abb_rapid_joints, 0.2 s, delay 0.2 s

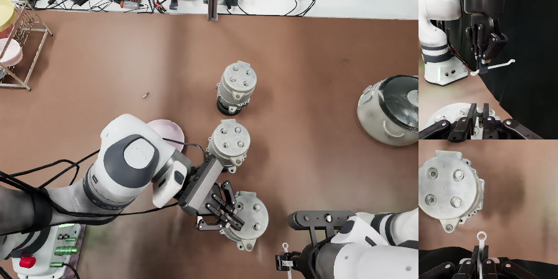R joints 72 -44 28 -160 21 125 80, -53 -173 250, 1 13 -99, 2 -99 -13, 7. L joints -21 -10 -54 -144 -106 127 124, 18 -53 263, -52 -75 -41, -85 52 13, 13. Camera -2 20 838, 37 -1 -93, 2 -100 2
T_ROB_R: MoveAbsJ [72.1,-44.1,27.6,-160.2,20.8,125.3,80.2], vmax, fine, tool0;
T_ROB_R: g_MoveTo 7.4;
T_ROB_L: MoveAbsJ [-20.7,-10.3,-54.4,-144.4,-106.5,127.5,124.0], vmax, fine, tool0;
T_ROB_L: g_MoveTo 13.2;

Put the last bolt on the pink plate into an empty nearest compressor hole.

T_ROB_R: g_MoveTo 0.0;
T_ROB_L: MoveAbsJ [-20.8,-2.3,-55.3,-142.3,-109.5,132.2,131.6], vmax, fine, tool0;
T_ROB_L: g_MoveTo 0.4;
